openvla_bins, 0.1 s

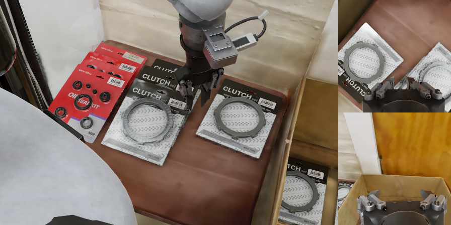R 421 70 460, 21 -29 93, 97 21 -15, 90. L 56 -15 849, 1 59 81, -94 28 -20, 26. Camera 731, 0 -60 -80

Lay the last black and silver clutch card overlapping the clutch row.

128 128 128 128 128 128 255 135 128 128 128 128 128 78
